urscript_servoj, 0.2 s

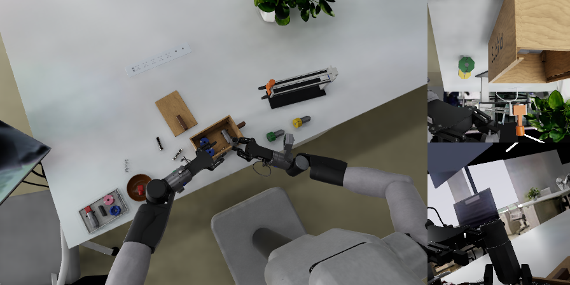R joints 18 35 -66 -80 67 -41 23, 436 13 159, 61 74 28, 78 -51 -37, 28. L joints -78 59 110 -90 109 15 36, 441 83 186, 25 -92 -32, 96 27 -2, 44. Camera 283 172 1120, 20 -9 -98, -41 -91 0
servoj([0.3222, 0.6026, -1.1475, -1.3949, 1.1659, -0.7226, 0.4029]) # right
rq_move(153) # right
servoj([-1.3565, 1.0257, 1.9206, -1.5680, 1.9095, 0.2584, 0.6204]) # left
rq_move(97) # left

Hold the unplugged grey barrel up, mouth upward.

rq_move(211) # right
servoj([-1.3393, 1.0306, 1.9154, -1.5809, 1.9007, 0.2913, 0.6118]) # left
rq_move(94) # left
